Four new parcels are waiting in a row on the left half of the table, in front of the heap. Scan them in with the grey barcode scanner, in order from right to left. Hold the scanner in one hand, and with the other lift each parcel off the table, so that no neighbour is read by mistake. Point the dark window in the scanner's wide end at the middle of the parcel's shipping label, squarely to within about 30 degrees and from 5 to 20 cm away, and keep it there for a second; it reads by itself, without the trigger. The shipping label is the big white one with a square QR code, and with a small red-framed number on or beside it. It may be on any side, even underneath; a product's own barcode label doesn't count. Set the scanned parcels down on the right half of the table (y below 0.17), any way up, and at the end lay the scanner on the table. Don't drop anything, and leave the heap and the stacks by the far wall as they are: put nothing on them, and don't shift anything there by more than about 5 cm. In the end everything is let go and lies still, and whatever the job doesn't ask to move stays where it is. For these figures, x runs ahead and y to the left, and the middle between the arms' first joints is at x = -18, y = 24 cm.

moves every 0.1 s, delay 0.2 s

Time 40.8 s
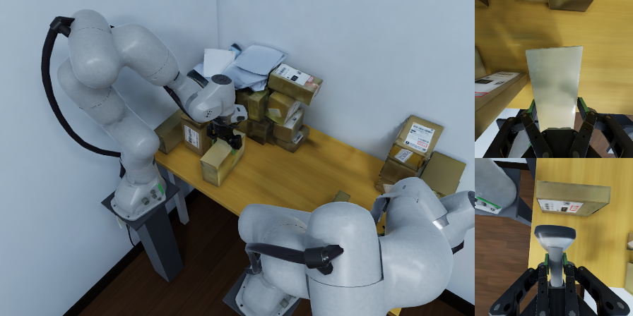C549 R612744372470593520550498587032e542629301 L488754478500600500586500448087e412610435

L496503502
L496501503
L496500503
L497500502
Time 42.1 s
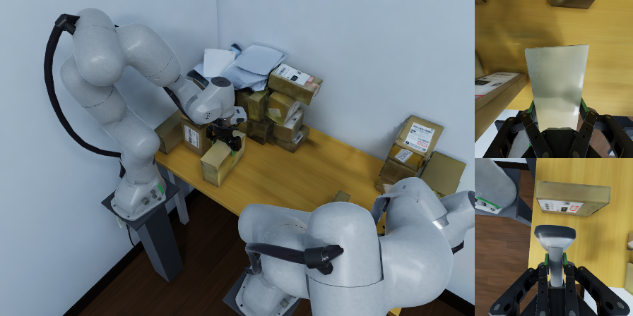C549 R612744372470593520550498587032e542629301 L487756478500600499586500449087e414610436

L499499501
L499499501
L499499501
L499498501
L499498501
L499498501
L499498501
L499498501
L499498501
L500498501
L500498501500500500460
L500498501500499500460
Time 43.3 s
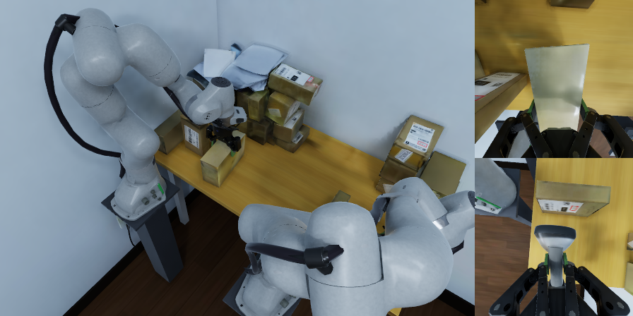C549 R612744372470593520550498587032e542629301 L487756478500600500586500448087e414610436

L500498501500499500460
L500498501500499500460
L500498501500499500460
L500498501500499500460
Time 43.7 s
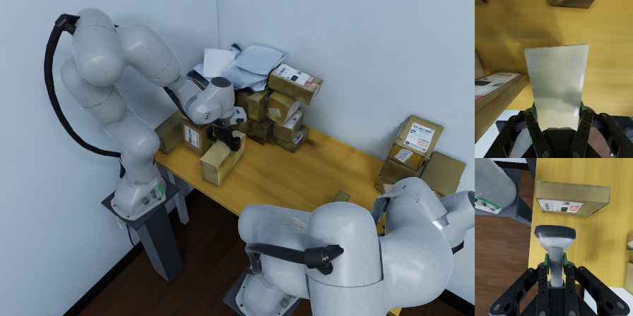C549 R612744372470593520550498587032e542629301 L487756478500600500586500448080e414610436

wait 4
R495497513502500504490 L503484498
R489494526505500507490 L505469496
R487493533506500509490 L507459495
R486492536507500509490 L517455488
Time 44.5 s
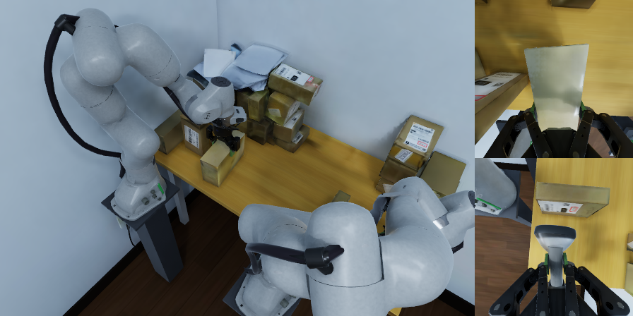C549 R611743374468592521550498587032e543629301 L486755478499600499586501448080e412610434

R486491537507501509490 L525457481
R485491537508502509490 L531462473
R489492528506502507490 L526474475
R487492530507502508490 L529477473495500494490
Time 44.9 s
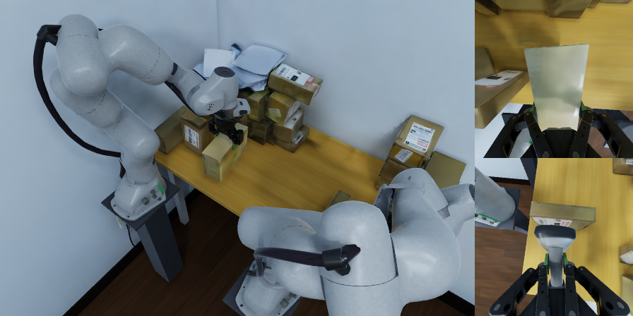C549 R607741384460588525549497587032e548629302 L490744477499600501586501448080e406611428

R486490534508503510490 L532477472490500490490
R485490535508503510490 L532477472488500488490
R490493526505502508490 L534473471487502485490
R495495515503502505490 L536471471486503483490
